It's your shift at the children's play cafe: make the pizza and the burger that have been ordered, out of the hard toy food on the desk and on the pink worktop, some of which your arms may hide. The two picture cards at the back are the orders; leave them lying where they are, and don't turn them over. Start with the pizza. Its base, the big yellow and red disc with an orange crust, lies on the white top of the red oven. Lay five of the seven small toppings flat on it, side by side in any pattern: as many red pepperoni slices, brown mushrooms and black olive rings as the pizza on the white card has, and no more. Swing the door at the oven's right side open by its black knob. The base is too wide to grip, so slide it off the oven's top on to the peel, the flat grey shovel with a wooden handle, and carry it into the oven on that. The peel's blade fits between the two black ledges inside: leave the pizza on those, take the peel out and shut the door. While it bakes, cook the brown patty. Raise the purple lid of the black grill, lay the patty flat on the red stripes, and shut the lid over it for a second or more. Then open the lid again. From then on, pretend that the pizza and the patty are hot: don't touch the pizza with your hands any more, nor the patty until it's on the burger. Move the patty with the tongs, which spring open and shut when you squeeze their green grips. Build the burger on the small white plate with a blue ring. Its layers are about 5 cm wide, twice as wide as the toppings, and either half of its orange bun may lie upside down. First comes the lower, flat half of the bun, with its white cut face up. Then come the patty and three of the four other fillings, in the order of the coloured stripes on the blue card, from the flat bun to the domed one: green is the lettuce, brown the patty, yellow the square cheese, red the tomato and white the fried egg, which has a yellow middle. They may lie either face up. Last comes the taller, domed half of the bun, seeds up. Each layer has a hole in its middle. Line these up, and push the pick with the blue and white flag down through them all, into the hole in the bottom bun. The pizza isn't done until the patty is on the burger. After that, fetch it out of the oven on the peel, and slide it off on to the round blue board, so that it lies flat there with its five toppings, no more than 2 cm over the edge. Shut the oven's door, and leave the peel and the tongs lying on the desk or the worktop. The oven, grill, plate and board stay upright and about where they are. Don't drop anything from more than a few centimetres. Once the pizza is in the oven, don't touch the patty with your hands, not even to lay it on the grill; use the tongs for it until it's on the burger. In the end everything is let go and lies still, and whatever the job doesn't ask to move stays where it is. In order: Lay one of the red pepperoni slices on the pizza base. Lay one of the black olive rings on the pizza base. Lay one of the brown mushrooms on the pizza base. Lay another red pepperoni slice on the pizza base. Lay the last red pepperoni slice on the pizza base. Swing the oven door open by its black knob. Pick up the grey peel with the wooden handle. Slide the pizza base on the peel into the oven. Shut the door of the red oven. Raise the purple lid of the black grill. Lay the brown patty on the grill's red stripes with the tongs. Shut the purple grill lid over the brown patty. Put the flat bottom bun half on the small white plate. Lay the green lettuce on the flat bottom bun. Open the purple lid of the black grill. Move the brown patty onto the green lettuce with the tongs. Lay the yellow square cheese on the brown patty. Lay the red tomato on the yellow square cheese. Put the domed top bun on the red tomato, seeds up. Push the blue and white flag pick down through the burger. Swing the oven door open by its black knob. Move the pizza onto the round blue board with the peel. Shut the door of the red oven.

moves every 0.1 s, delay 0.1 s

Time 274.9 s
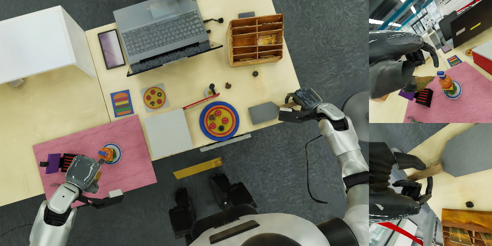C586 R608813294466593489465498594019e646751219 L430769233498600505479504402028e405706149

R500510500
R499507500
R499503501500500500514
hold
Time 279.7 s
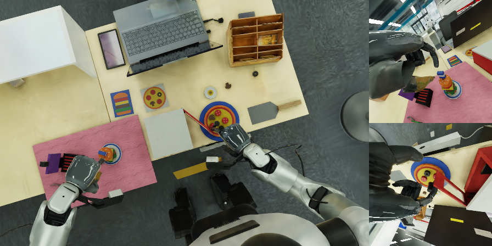C586 R534802256465594506447475581068e619762204 L430769233498600505479504402028e405706149

R474500474e476501477
R472501477
R472501481
R477500486
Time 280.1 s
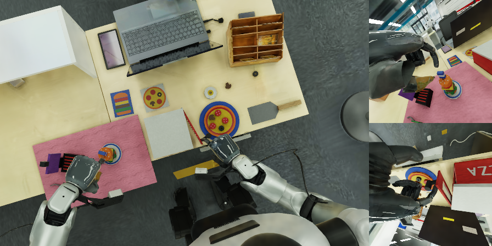C586 R524802247465594506447475581068e611762198 L430769233498600505479504402029e405706149

R483499491
R488499495
R489499496
R498483499
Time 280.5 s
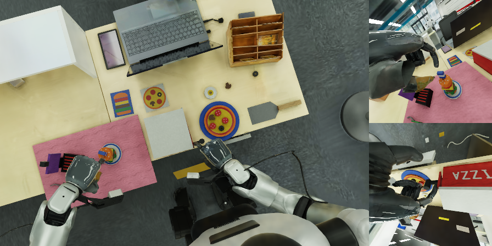C586 R518802244465594506447475581068e607762197 L430769233498600505479504402029e405706149

R506467502
R505458502
R503458500
R500474500
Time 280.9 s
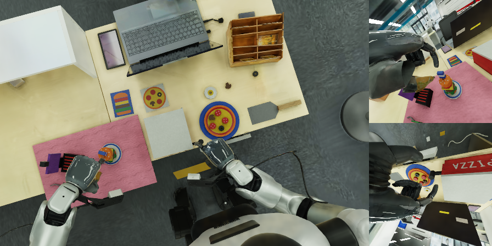C586 R520787245466594506446475581068e607762197 L430769233498600505479504402029e405706149

R499491499
hold
hold
hold
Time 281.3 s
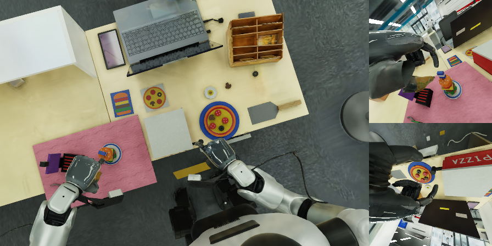C586 R520785245465594506447475581068e607762196 L430769233498600505479504402029e405706149

hold
hold
hold
hold
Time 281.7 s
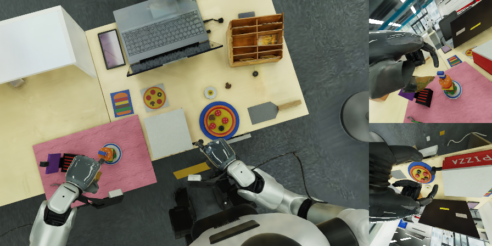C586 R520785245465594506447475581068e607762196 L430769233498600505479504402029e405706149

hold
hold
hold
hold
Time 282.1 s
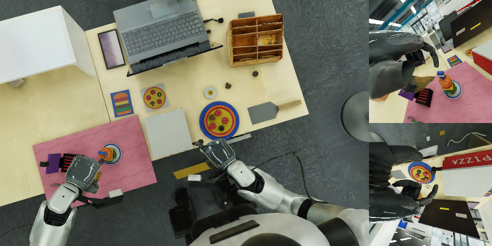C586 R520785245465594506447475581068e607762196 L430769233498600505479504402029e405706149

hold
hold
hold
hold
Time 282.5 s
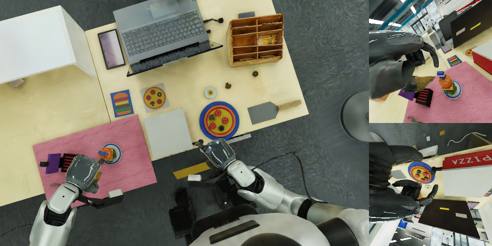C586 R520785245465594506447475581068e607762196 L430769233498600505479504402029e405706149

done
